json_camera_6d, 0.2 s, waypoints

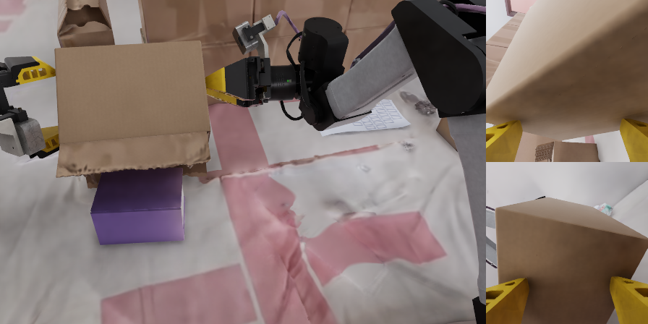R -51 -122 620, -99 6 -14, -15 -6 99, 67. L -275 -90 579, 81 -30 50, 2 87 49, 81. Camera 495, 3 -74 -68
{"right": {"position": [-0.051, -0.122, 0.620], "rotation": [-0.051, -0.996, -0.072, -0.148, -0.064, 0.987], "gripper": 0.067}, "left": {"position": [-0.275, -0.090, 0.579], "rotation": [0.581, 0.383, -0.718, 0.024, 0.874, 0.486], "gripper": 0.081}}

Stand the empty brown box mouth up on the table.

{"right": {"position": [-0.078, -0.133, 0.612], "rotation": [-0.148, -0.981, 0.123, -0.182, 0.150, 0.972], "gripper": 0.067}, "left": {"position": [-0.241, -0.126, 0.560], "rotation": [0.468, 0.355, -0.809, 0.011, 0.913, 0.407], "gripper": 0.080}}
